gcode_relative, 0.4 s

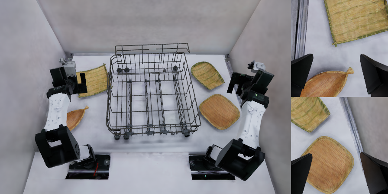R 310 -453 229, 79 -27 -55, -27 -96 7, 91. L 351 400 169, 75 13 -65, 11 -99 -6, 92. Camera -194 28 952, 53 -1 -85, 0 -100 1

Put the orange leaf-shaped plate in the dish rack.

T2 G91 G1 X-7.7 Y1.6 Z-2.8 A-2.4 B0.1 C4.0 S44.0
